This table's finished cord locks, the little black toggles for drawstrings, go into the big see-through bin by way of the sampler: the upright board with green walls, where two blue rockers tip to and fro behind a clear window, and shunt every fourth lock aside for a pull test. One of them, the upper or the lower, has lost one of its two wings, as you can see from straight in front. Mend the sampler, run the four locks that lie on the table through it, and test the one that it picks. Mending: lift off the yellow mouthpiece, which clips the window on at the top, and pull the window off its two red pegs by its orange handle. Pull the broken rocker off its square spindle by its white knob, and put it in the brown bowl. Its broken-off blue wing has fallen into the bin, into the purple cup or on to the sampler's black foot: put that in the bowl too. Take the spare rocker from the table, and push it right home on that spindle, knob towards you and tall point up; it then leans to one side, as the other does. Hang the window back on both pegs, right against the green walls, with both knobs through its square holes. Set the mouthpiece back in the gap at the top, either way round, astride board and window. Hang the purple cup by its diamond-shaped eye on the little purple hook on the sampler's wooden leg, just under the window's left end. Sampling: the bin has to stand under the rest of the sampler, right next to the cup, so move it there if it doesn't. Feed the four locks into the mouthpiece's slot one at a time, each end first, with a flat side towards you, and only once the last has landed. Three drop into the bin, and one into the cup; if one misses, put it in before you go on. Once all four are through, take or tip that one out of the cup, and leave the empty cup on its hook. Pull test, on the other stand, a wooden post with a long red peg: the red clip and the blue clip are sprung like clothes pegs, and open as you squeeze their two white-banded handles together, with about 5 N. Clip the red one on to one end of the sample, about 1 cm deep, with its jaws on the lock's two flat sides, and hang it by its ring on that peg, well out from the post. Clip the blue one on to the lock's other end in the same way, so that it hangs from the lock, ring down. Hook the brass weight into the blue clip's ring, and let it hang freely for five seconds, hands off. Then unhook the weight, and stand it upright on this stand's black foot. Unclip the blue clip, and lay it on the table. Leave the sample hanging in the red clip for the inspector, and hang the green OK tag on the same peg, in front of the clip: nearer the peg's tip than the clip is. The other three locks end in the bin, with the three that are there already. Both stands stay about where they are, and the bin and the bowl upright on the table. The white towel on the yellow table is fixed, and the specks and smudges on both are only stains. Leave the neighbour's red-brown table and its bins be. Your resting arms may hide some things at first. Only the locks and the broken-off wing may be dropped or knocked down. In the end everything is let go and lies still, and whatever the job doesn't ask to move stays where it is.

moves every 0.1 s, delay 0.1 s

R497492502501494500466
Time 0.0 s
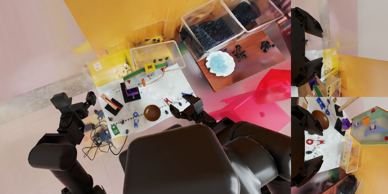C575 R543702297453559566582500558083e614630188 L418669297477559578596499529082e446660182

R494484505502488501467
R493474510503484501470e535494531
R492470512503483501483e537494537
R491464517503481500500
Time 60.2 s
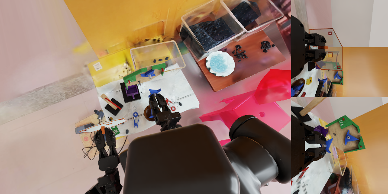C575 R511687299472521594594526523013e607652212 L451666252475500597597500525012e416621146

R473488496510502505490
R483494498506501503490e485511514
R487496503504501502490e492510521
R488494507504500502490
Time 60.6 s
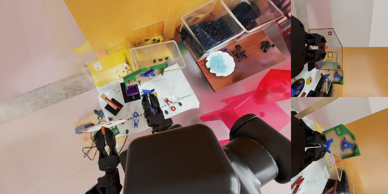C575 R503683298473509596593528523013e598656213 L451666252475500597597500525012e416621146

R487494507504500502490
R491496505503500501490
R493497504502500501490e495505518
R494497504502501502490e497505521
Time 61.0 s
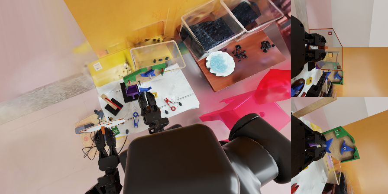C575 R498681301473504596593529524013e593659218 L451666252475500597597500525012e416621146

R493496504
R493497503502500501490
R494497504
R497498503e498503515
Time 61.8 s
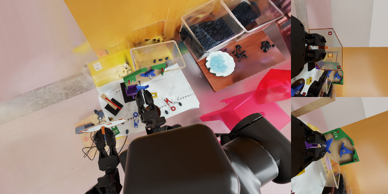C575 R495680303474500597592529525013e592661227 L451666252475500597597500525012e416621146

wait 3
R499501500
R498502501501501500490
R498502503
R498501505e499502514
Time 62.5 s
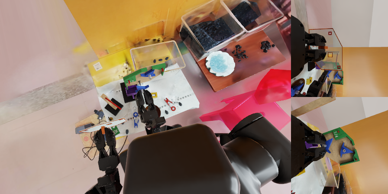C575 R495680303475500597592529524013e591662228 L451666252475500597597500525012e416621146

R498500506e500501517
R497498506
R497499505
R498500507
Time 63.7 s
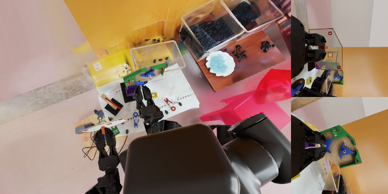C575 R493680310475500597592530524013e589662237 L451666252475500597597500525012e416621146

R498500505e499500511
R498499504
R499500503
R499500502
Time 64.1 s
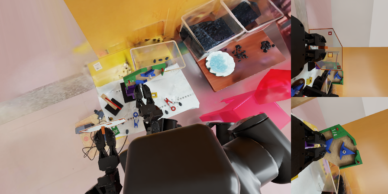C575 R493680311475500597592530524013e589662240 L451666252475500597597500525012e416621146

hold
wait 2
R499500500500500500516
R499500500500500500516
R500500500500500500514
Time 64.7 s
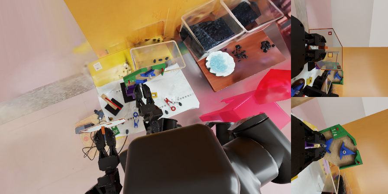C575 R492680312475500597592529524017e589662240 L451666252475500597597500525012e416621146

R500500500500500500506
hold
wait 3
R506504488499499499500 L510510507497504501490
R511508476 L519520514494508502490
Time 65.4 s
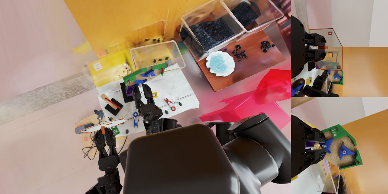C575 R492680312475500597592530524027e589662240 L451666252475500597597500525012e416621146

R510509476498499499500 L515517512495506502490
R517506491494497496500 L515516512496506502490
R529502504492495493500 L521521515494509503490
R527498506494495494500 L518519514495507502490
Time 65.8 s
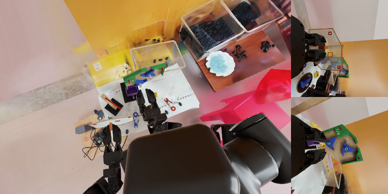C575 R499684306471507596593526526027e597660239 L459674258487507599599506513012e417624147

R525496508494495494500 L517518514495507502490
R528498510492494492500 L521521516494509503490
R523496509495496495500e532480508 L515515512496506502490
R522495508495495495500e530478508 L516513514496505502490
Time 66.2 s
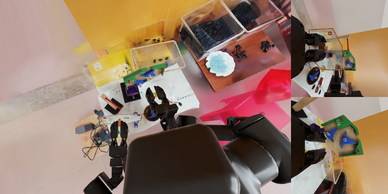C575 R510684310466519592593519531027e614651245 L467682263498515599599510501012e419628148

R528500509492494493500 L522518517495507502490
R521496509496496495500 L515510513497505501490
R518495508496496496500 L514507515498504501490
R525501508493495493500 L521510519497504501490
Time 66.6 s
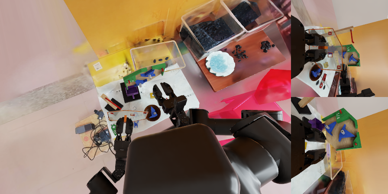C575 R519684313462529588592515535027e625641251 L474688268505521598599513492012e421633151

R529497513494494492500 L526504523
R526497511494494493500 L524499523
R526498511494494494500 L523492522502499499490
R525498511494494494500 L521489522503497499490e524523506
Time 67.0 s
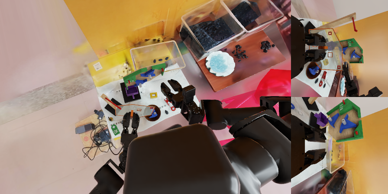C575 R530685318459542581591509541027e634624260 L483690276507523597599513489012e426641154

R523499511495495494500 L519485520504495498490e526522505
R521499510495495494500e505455520 L516483518505494497490
R521500509495495495500 L514483516505494497490
R520499509496495495500 L513483515504493498490
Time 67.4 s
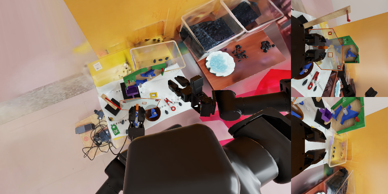C575 R539685322457551574588506547027e638607269 L489686282502518598599511496012e435648156

R520501508496495495500 L511483514505493498490
R519502509495495495500 L512481514505494497490
R519503509495496495500 L510483513505494497490
R519503509496496495500 L509483512505494498490
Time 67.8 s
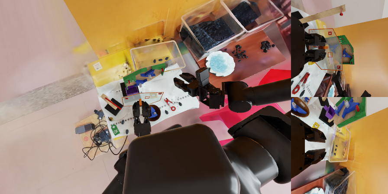C575 R546685325456559567585504553027e636589277 L493679288493513599599508506012e443654159

R518502509497496496500 L509485511504494498490
R518502509497496496500 L510485511504494498490
R517502508497497496500 L509486511504495498490
R517501508497497496500 L509487511504495498490
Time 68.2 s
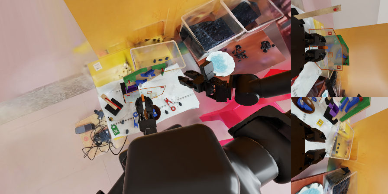C575 R554686329455566560581502558027e632576281 L497673292484506599599504516012e453658163

R516502508497497496500 L507487510504495499490
R515502508497497496500 L508487510503496499490
R514502507497497496500 L506489511503496499490
R514501507497497496500 L505490512503497499490
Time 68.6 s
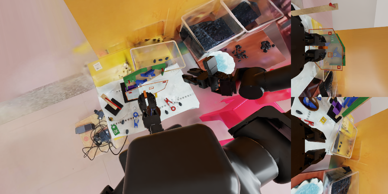C575 R559687331456570556579502561027e629569282 L499669296478503598598502522012e459661166

R510501505498499498500 L503494508
R508501504499499498500 L501495507501499499490
R508502502 L500497508
R509501504499499498500 L499497509
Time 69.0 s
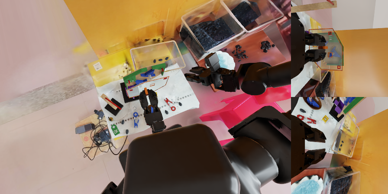C575 R563687333457574552577501564027e627565282 L500666299476501597597500524012e462662169

R506501503 L498498506
R505500503499499498500 L499498506
R505501503498498498500 L499499507e495502511
R507500505 L498499509e494502513
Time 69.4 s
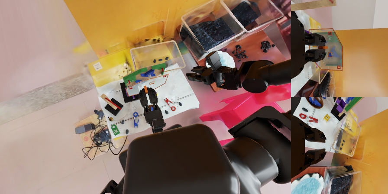C575 R565688334457576549576501565027e627564283 L500666302475501597597500525012e463662171

R505500504 L499499506
R503500501 L500499503
hold
hold
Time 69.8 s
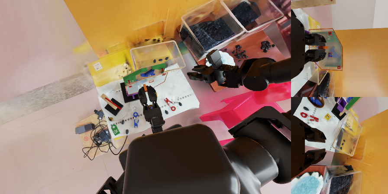C575 R567688335458576549576500565027e626563283 L499666303475501597597500525012e461663174

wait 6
L499500503501499500490
L498500506
L498498505
L497498506
L497499507
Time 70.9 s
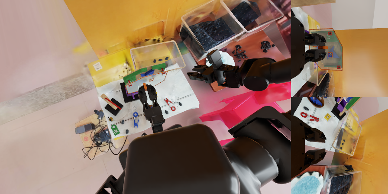C575 R567688335458576549576500565027e626563283 L499666305474500597597500526012e462663175

L498499505e494500509
L498499505e493500510
L498500506
L498500506
